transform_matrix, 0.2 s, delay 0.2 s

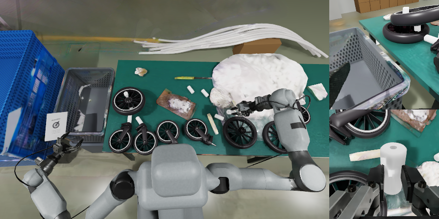R 377 -398 217, 18 48 -86, 97 3 22, 22. L 302 567 147, 83 -49 -27, -51 -86 0, 100. Camera -27 39 1182, 42 -3 -91, -5 -100 0
right matrix: -0.133 0.974 0.183 0.377 0.878 0.031 0.477 -0.398 0.459 0.224 -0.859 0.217; gripper: 0.022
left matrix: 0.232 -0.506 0.831 0.302 -0.136 -0.862 -0.487 0.567 0.963 0.000 -0.269 0.147; gripper: 0.100

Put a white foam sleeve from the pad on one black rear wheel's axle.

right matrix: 0.080 0.942 0.325 0.348 0.774 -0.264 0.575 -0.448 0.628 0.205 -0.750 0.207; gripper: 0.000
